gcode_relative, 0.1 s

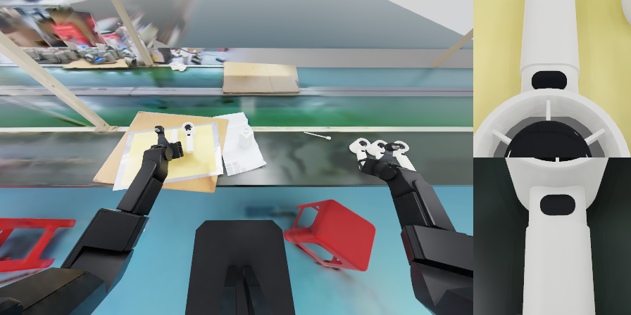R 498 -571 33, 68 -20 -71, -27 -96 1, 33. L 569 322 47, 68 13 -72, 18 -98 0, 70. Base. Camera 217 25 571, 50 -1 -87, -1 -100 1

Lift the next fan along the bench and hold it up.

T1 G91 G1 X-0.6 Y2.3 Z2.5 A0.2 B1.0 C0.1 S0.0
T2 G91 G1 X-2.0 Y-5.5 Z12.6 A-0.4 B0.1 C-0.2 S70.8
